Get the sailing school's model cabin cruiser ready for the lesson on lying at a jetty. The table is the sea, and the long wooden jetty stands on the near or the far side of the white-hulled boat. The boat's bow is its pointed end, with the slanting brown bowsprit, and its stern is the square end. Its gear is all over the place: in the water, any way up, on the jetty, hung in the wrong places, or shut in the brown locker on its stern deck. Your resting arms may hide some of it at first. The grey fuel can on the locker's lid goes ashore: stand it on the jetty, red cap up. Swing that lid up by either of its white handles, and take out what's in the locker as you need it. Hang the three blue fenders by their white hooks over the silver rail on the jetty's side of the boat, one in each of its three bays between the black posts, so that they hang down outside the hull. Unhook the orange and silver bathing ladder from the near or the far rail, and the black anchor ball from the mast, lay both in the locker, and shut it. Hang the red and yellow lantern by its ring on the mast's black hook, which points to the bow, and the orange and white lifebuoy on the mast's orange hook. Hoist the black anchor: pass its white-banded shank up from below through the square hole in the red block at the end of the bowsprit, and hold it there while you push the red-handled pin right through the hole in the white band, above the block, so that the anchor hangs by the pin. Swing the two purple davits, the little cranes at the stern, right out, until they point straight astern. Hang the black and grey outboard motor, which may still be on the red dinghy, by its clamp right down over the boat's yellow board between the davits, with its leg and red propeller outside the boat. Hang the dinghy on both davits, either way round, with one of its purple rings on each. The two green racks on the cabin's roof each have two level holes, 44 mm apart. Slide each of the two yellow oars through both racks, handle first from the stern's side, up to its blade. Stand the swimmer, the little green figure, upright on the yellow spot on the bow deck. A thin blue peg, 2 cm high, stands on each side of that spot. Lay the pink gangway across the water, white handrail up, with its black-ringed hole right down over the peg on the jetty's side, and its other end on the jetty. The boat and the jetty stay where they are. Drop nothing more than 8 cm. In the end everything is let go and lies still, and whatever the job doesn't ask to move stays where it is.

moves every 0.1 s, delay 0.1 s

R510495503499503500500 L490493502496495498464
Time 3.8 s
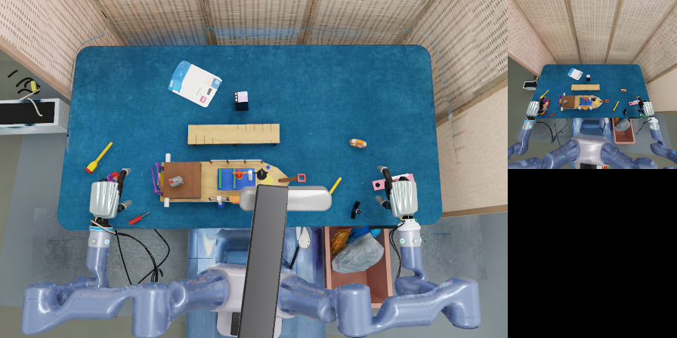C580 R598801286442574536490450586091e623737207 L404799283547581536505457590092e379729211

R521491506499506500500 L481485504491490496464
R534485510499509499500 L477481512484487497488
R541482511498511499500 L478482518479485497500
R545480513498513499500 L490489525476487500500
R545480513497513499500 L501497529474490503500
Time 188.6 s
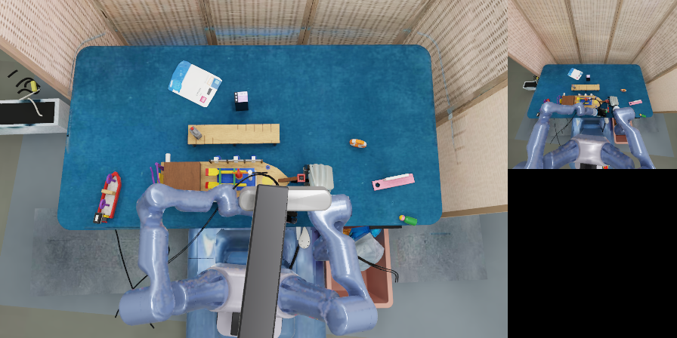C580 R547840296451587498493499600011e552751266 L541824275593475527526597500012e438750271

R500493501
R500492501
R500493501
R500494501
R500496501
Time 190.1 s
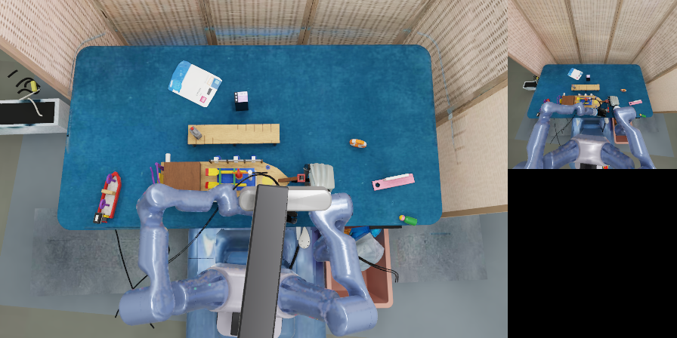C580 R547837296451587498493499600011e552748266 L541824275593475526526597500012e438751271

L499502508
L500501508
L499501507
L499500504
L499500502
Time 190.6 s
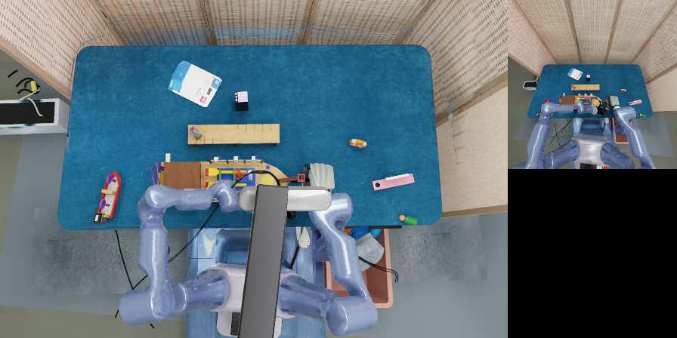C580 R547837296451587498493499600011e552748266 L541825278593475527526597500012e437752271

hold
hold
hold
L500500502
hold
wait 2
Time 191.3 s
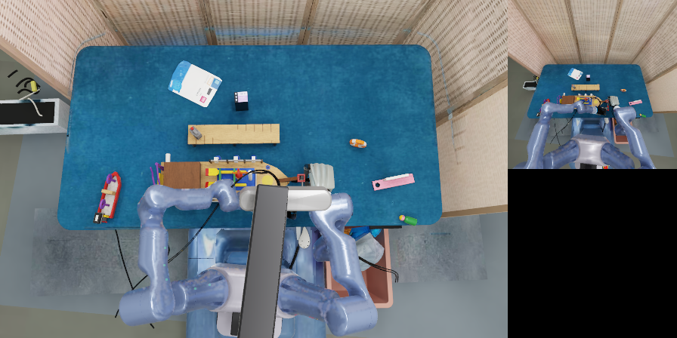C580 R547837296451587498493499600011e552748266 L541825278593475527526597500012e437752271

L499501502
L499501504500499501491
L499501505
L500500503
L500500504
L500500503
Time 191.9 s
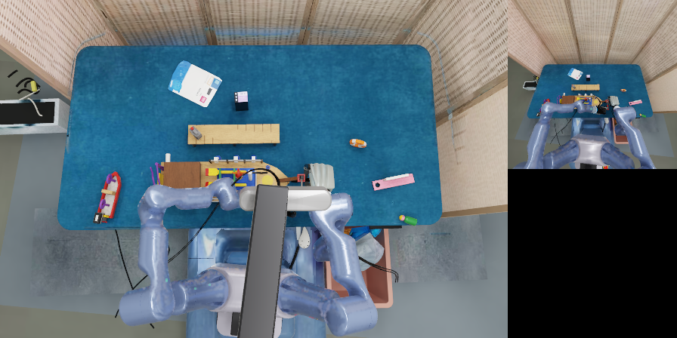C580 R547837296451587498493499600011e552748266 L541825280593476528525597501012e437753270

L500500504
L500500505
L500500507
L500500508
L500499508
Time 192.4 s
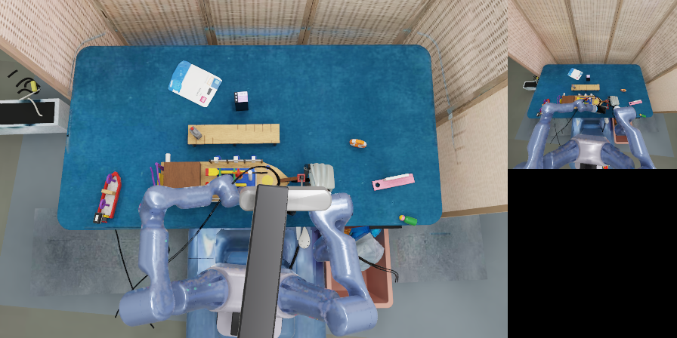C580 R547837296451587498493499600011e552748266 L540825282593476527524597500012e437754270

L500499508
L500499508
L500499507
L500499506
L500499506
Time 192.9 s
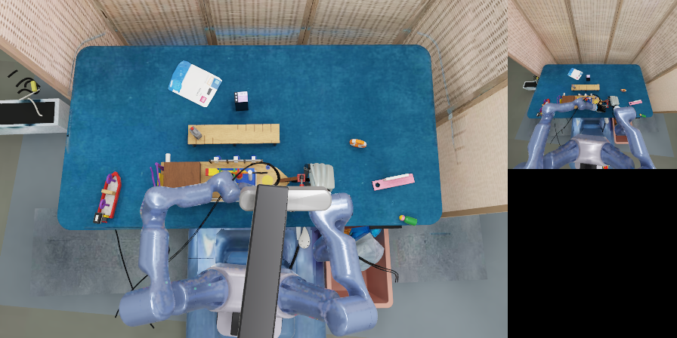C580 R547837296451587498493498600011e552748266 L540825285593476527524597500012e437755270

L500499505
L500499505
L500499504
L500499503
L500499502
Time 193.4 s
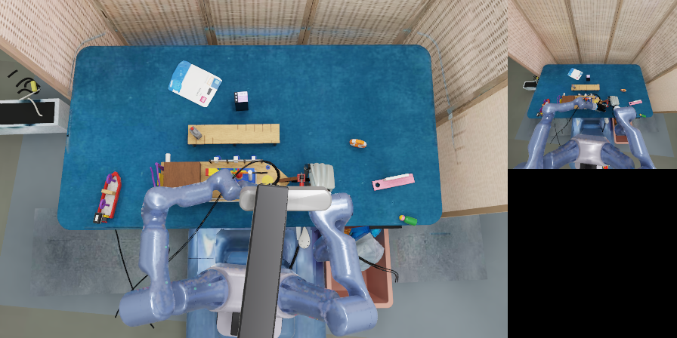C580 R547837297451587498493498600011e552748266 L540825286593476527524597500012e437756269

hold
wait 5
R500500500500500499526 L500499501500500499525
R500500500500500499526 L500499501500500499525
R500501499500500500516 L500500500500500500516
R501502498 L500502498500500501505
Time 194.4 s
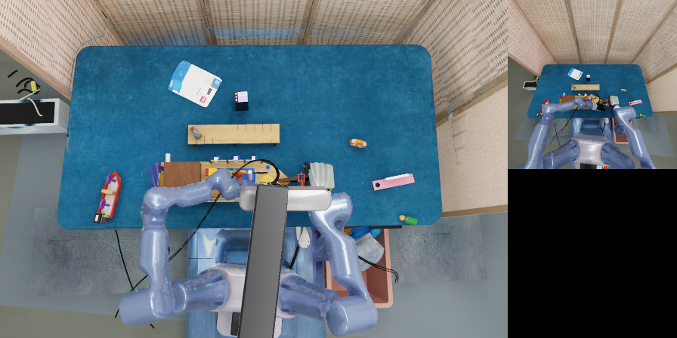C580 R546836297451587499493497600028e552747266 L540824288593475528526597501028e437756269

R501502498 L500502497
R501502498 L500501496
R501502498 L500501497
R501502498 L500501498
R501502498 L500501497
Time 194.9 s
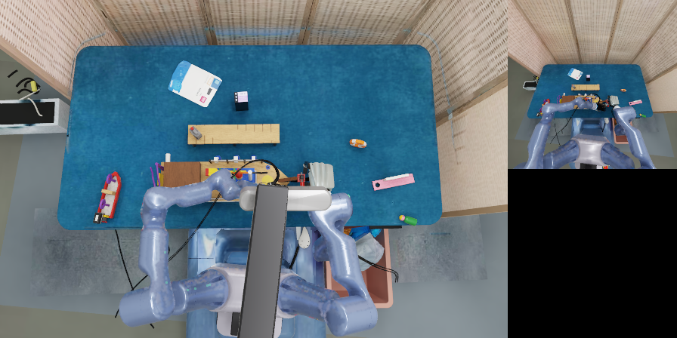C580 R546836297451587499493497600028e552747266 L540824288593475529525597501028e437755270

R501502498 L500501497
R501502498 L500501497
R505494499 L502501488
R509487499 L503501481
R509484501 L503500480
R505489501 L501500488
R504491502 L501500490
R504492501 L501501490
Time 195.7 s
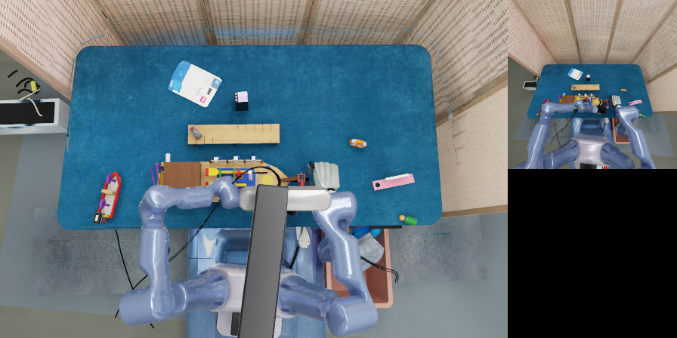C580 R550831296451587498493498600028e554743267 L541824281592476529525597500029e438752271

R504492501 L502501490
R503493501 L501501491
R503493502 L501500491
R503493501 L501500491
R502494501 L501500493
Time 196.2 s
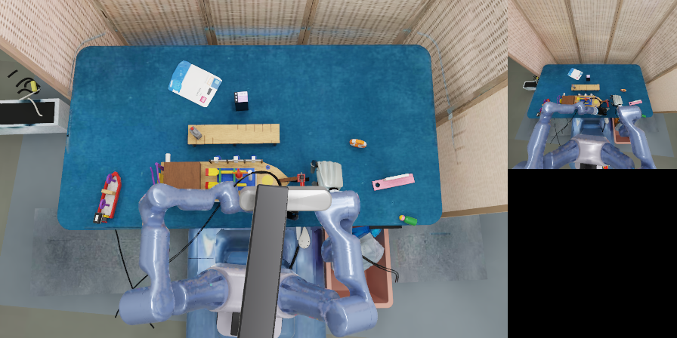C580 R552828297451587498494498600028e554740267 L542824277593476529525597500029e439750271

R501496501 L500501495
L500501497
L500501498
hold
hold
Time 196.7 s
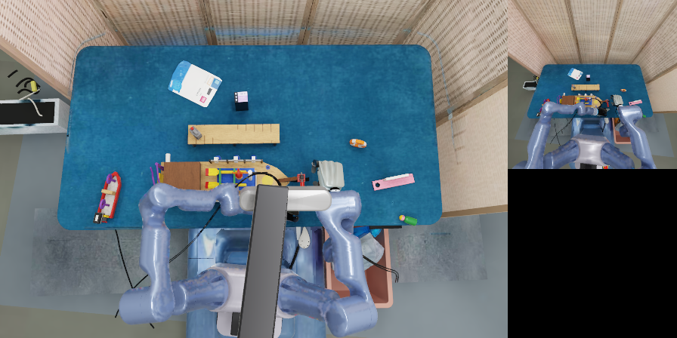C580 R552827297451587498493498600028e554739267 L542824276593476529525597501029e439750271

hold
R512503495499504494523 L495496496495496497500
R524506490498508487523 L491491493490491494500
R538510485496512482512 L486486491486487490500
R546511482496514478500 L484482490485485487500
R551511479495514477500 L483480491483484485500
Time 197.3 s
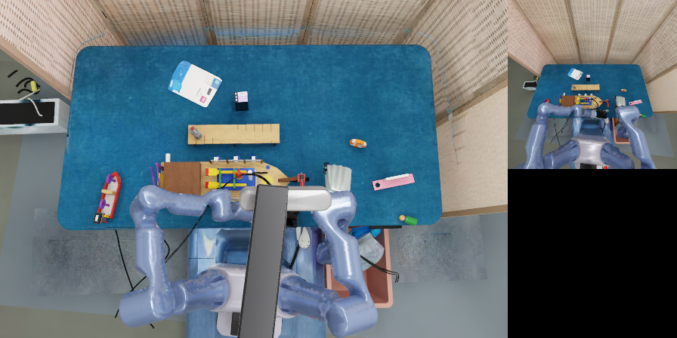C580 R565830293471596500506502600048e552741267 L538820273584473547536593489029e431753269

R550510480495513478500e500516499 L484478492483484483500
R551510481495511478500e504520499 L484478495481485482500
R550511479495510479500 L484478497480486481500e483494495
R550512479495509478500 L482479502480487481500
R552512478494508477500 L483478502482489480500
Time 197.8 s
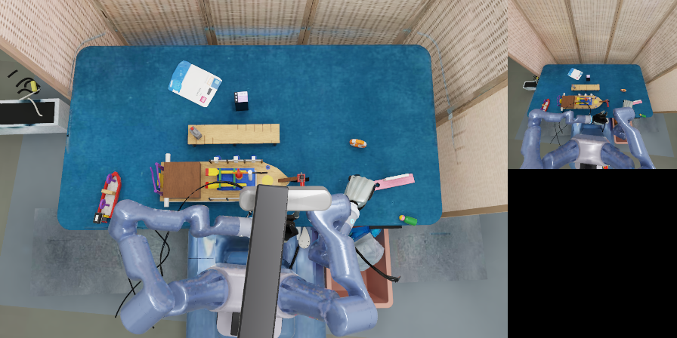C580 R591835283512599494526503596048e551751265 L530809270558472576567569474029e415761261

R552513476493507477500 L485477504482490479500
R551514476492506476500e516538489 L485477506482491478500
R549516476491505476500e520541485 L485478508482493478500
R547517476492505476500 L485478509482494478500
R535514480493503481500 L485478511482495478500
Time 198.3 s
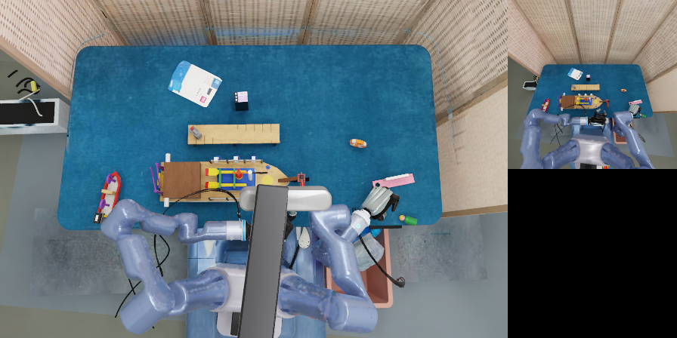C580 R620842272557579477537500593048e557769259 L521797273534487593593523470029e415761260

R524513483495502487500e519528481 L485479513481496478500
R513506492498501493500e521514490 L485479515481497478500
R504503496 L485480517480498478500
L484480519480499479500
L484481521480499479500
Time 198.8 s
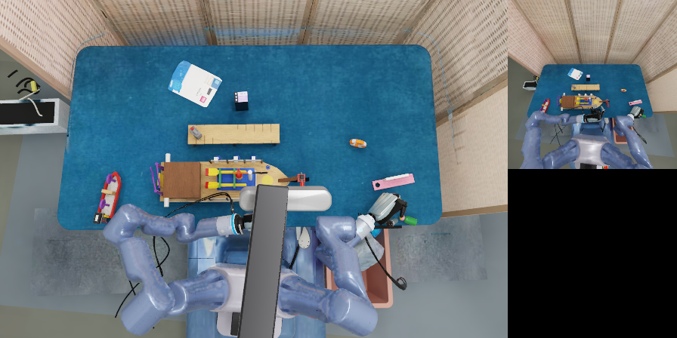C580 R626845268566571473538500592048e562779254 L514787280529509595594479473029e415765258

Re512500499 L483481523479499479500
Re515500499 L483482525479500480500
L481483527478500482500
L480485528477500483500
L478486530477501483500
